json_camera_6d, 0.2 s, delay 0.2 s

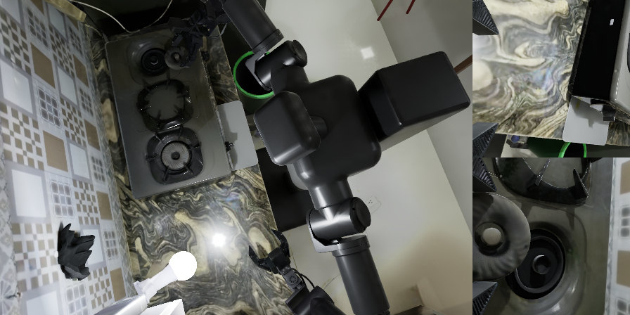R -257 -427 1325, -59 39 71, -35 -91 21, 103. L 94 319 1239, -44 -46 77, 82 -56 13, 103. Camera 1394, 0 -22 -97
{"right": {"position": [-0.257, -0.427, 1.325], "rotation": [-0.725, 0.124, -0.677, -0.349, -0.914, 0.207], "gripper": 0.103}, "left": {"position": [0.094, 0.319, 1.239], "rotation": [-0.367, -0.687, -0.628, 0.818, -0.559, 0.133], "gripper": 0.103}}

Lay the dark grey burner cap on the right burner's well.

{"right": {"position": [-0.284, -0.443, 1.326], "rotation": [-0.727, 0.100, -0.679, -0.318, -0.926, 0.204], "gripper": 0.062}, "left": {"position": [0.094, 0.319, 1.239], "rotation": [-0.367, -0.687, -0.628, 0.819, -0.559, 0.133], "gripper": 0.103}}
